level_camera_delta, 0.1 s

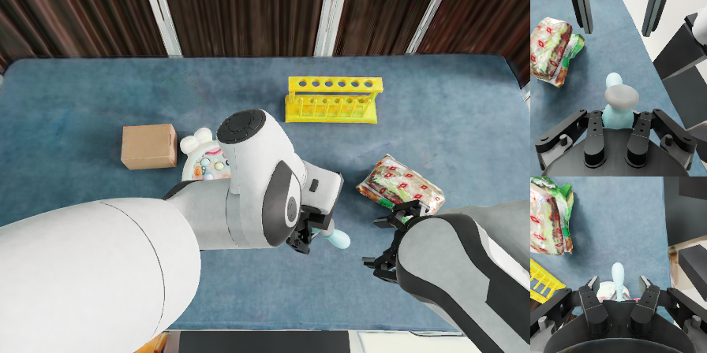R 192 675 173, -41 89 21, -38 4 -92, 64. L 93 728 213, 38 91 -16, -37 -1 -93, 0. Camera 862, 0 91 41, 100 1 0

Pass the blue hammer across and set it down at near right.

R490518500516502506501 L500500500500500500499
